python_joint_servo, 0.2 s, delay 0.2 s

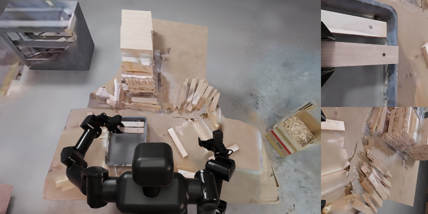R joints 26 -8 -25 -153 11 68 52, 361 -320 260, 79 25 -56, 30 -96 -1, 107. L joints -30 45 -45 -68 3 0 -70, 460 253 69, -1 -58 -81, -100 1 1, 42. Camera -89 -27 1428, 48 0 -88, 2 -100 1
right.servo_j([0.449, -0.139, -0.439, -2.670, 0.192, 1.193, 0.900])
right.gripper.move(0.107)
left.servo_j([-0.527, 0.789, -0.792, -1.184, 0.051, -0.006, -1.214])
left.gripper.move(0.042)

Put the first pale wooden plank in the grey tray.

left.servo_j([-0.529, 0.790, -0.789, -1.185, 0.054, -0.008, -1.216])
left.gripper.move(0.026)
